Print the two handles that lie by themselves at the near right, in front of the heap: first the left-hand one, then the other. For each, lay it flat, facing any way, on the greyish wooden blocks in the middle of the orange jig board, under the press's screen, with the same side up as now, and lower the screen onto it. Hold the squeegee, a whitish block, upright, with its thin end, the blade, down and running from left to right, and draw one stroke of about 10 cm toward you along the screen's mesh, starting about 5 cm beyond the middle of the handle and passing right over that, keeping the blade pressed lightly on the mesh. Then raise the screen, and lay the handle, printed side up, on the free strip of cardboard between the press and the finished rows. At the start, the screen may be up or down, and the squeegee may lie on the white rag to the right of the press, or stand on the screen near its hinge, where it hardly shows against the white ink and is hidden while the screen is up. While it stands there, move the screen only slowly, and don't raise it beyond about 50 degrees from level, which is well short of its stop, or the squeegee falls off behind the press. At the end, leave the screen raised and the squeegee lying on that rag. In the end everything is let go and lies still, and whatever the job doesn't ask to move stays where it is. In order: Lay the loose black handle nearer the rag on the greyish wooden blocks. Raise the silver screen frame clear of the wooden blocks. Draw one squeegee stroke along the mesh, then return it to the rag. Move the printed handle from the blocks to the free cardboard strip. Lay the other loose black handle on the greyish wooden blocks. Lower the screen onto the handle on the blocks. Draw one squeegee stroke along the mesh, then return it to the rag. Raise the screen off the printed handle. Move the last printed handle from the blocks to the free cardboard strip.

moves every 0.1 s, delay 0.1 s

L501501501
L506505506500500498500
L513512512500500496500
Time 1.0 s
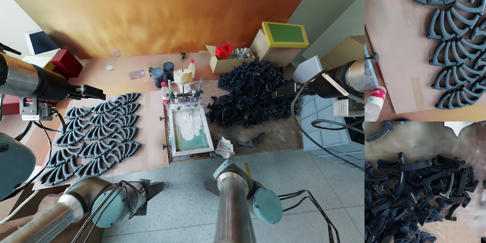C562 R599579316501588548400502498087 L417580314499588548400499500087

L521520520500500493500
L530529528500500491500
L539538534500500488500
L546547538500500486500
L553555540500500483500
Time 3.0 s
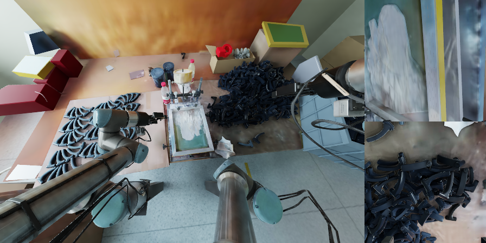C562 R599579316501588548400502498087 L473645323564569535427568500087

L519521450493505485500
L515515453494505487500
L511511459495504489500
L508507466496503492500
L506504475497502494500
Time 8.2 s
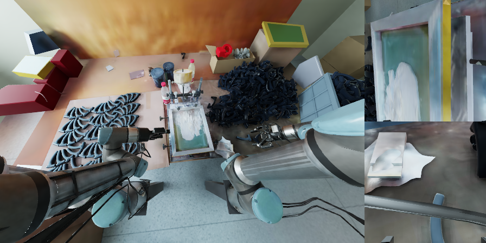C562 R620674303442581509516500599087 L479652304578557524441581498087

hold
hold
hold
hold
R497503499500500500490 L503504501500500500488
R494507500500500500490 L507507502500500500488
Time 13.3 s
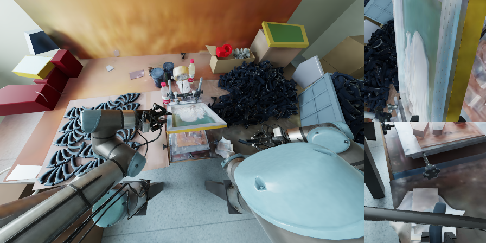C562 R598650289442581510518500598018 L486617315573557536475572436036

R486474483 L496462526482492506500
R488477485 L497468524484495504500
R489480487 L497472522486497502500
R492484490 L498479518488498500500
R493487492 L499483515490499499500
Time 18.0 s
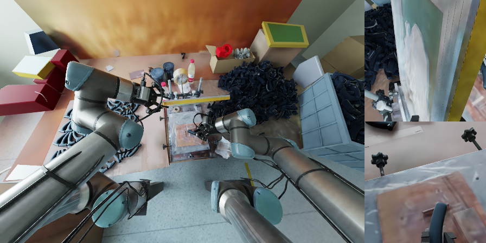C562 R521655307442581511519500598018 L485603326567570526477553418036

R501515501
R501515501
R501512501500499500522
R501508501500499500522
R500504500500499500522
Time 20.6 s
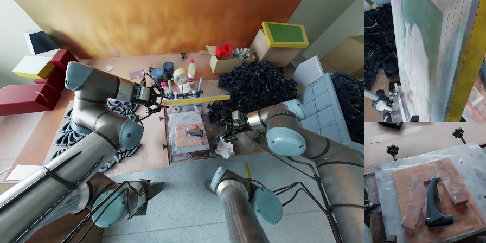C562 R549636302442581511518500598082 L485603326567570526477553418036

R505496498
R502498499
hold
hold
hold
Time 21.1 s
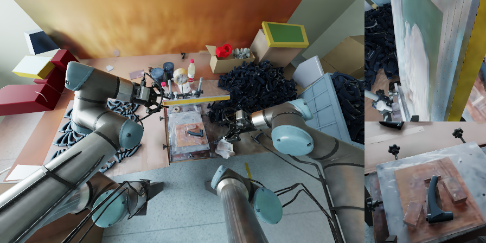C562 R551634301442581511518500598082 L485603326567570526477553418036

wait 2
R500501500501499500500
R500502500502496499500
R501504499503492498500
R503507497505487497500
R505510496507482495500
R507512495509477494500
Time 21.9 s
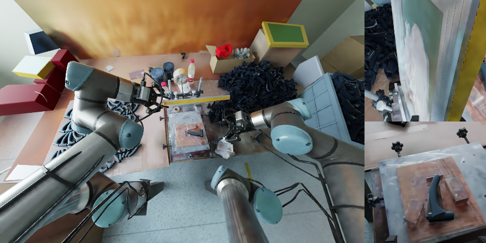C562 R551635301443581509513497599082 L485603326567570526477553418036

R508514495511472493500
R509516494512467492500
R510518494513463492500
R512520493514459492500
R513521493514456493500
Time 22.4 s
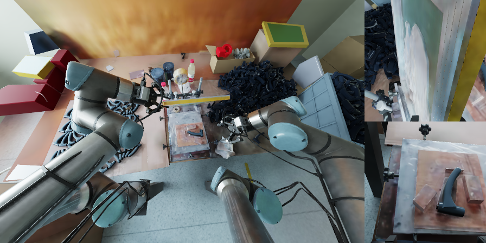C562 R554639299447585502482486597082 L485603326567570526477553418036

R514521493515454493500
R515522493514452494500
R515522493514451494500
R515521493513450495500
R515521494512450496500
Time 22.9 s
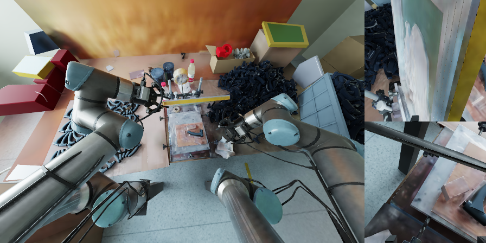C562 R558646297455589492439476575082 L485603326567570526477553418036

R516520495511451497500
R515519495510453498500
R515518496509455499500
R514516496508458500500
R513514497507461500500
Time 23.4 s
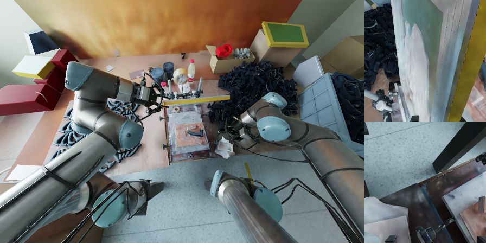C562 R562652295465592482410472533082 L485603326567570526477553418036

R512512498506465500500
R510511498504470500500
R508508499503476500500
R506506499502483500500
R504504499501489500500
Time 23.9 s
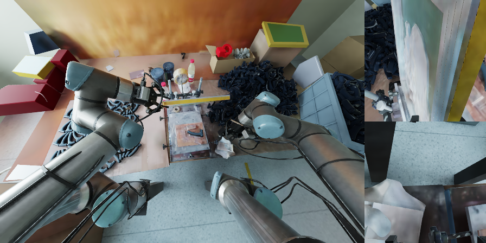C562 R565656295472593476404471499082 L485603326567570526477553418036

R502502500501494500500
R501501500500497500500
hold
hold
hold
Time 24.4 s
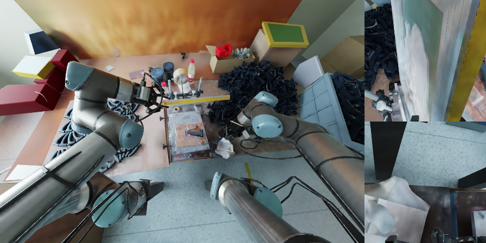C562 R566656295474593475405471492082 L485603326567570526477553418036

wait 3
R501501500501499500500
R502503499503496501500
R503506499505490501500
R505510498508484501500
R507513498511477500500
R509516497513471500500
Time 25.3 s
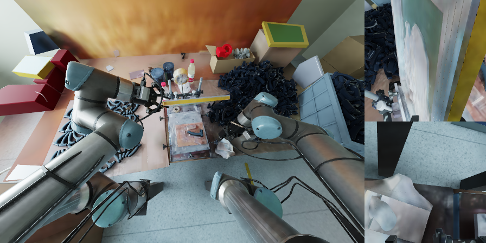C562 R567657294475594477406471484082 L485603326567570526477553418036

R511518497515465499500
R513520497516461499500
R514521496517458498500
R514521496516455497500
R514521495516454496500
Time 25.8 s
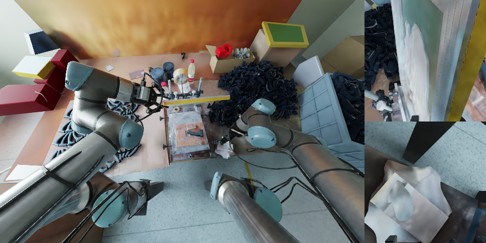C562 R570663294483597484418477447082 L485603326567570526477553418036

R514520495515454495500
R513518495514456494500
R512517495512458494500
R511514495510462494500
R510512496508467494500
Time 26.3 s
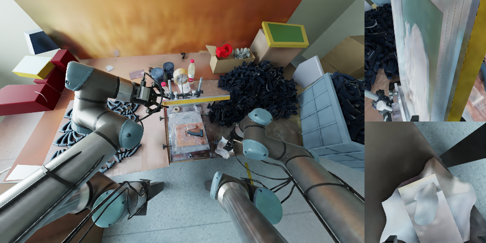C562 R574669292494600494451491413082 L485603326567570526477553418036

R508509496507473495500
R506507497505480496500
R504505498503487497500
R502503499502493498500
R501502499501497499500
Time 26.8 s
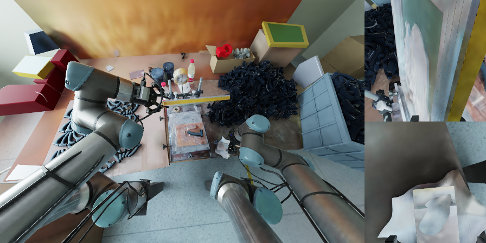C562 R576671291499600499475499403082 L485603326567570526477553418036

hold
hold
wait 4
R500504500500499500500
R500509499
R500513499500498500500
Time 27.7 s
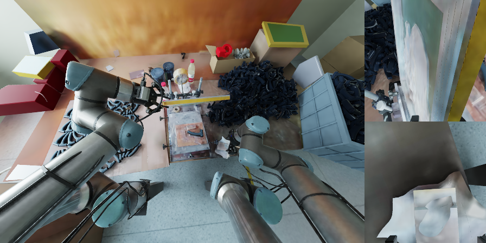C562 R577672291500600500477500403082 L485603326567570526477553418036

R500516499
R500518499500497500494
R501519498500497500494
R501519498500496500492
R501519498500497500490
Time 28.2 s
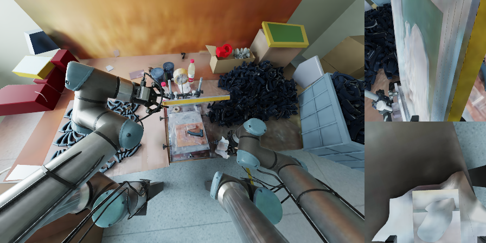C562 R577676291500600500479500402079 L485603326567570526477553418036

R500519498500497500495
R500519498500497500500
R500515499500498500460
R500510499500498500460
R500506499499499500460
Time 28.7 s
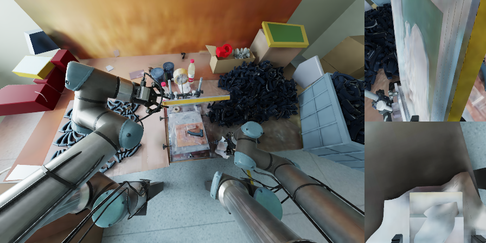C562 R577682290500600501482501402071 L485603326567570526477553418036

R500503500499499500460
R500502500499500500460
R500501500500500500460
R500501500500500500460
R500501500500500500460
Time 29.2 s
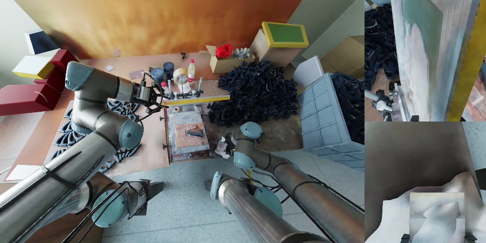C562 R577683290500600500483500401055 L485603326567570526477553418036

hold
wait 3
R502496499
R503492499
R507490498
R510488498
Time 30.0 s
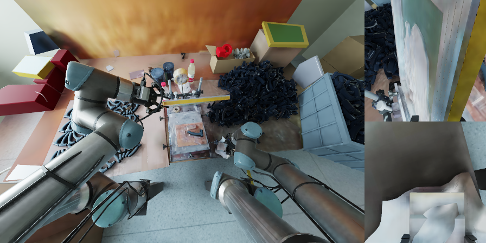C562 R577682290500600500483500401055 L485603326567570526477553418036

R509491499500520500490
R507493500500540500490
R504496500500558500490
R503498501500571500490
R502499501500577500490
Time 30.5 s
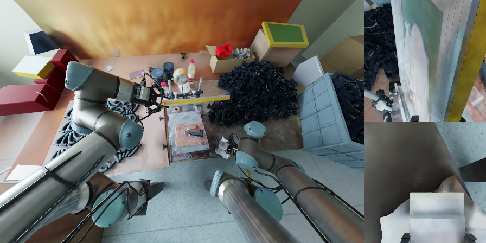C562 R579680289500600500458500409055 L485603326567570526477553418036

R501499501500581500490
R501499501500582500490
R500499500500583500490
R500500500500583500490
R500500500500583500490
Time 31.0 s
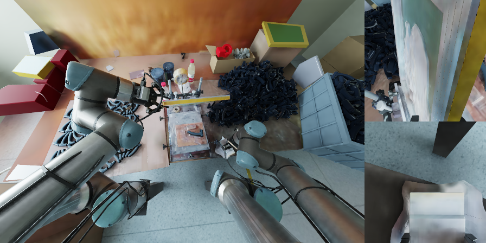C562 R579680289500600500402500479055 L485603326567570526477553418036

R500500501500583500490
R501500501500583500490
R501502501500563500490
R501503501500543500490
R500506501500524500490
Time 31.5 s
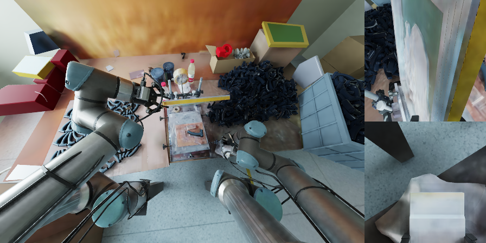C562 R579680289500600500413500550055 L485603326567570526477553418036

R500508500500512500490
R500508500500506500490
R500508500
R500506500
R500504500
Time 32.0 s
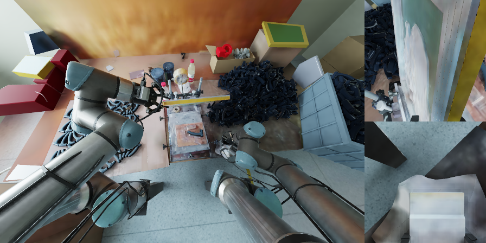C562 R579682290500600500422500563055 L485603326567570526477553418036

R500502500500500500523
R500501500500500500523
R500501500500500500523
R500500500500500500523
R500500500500500500519
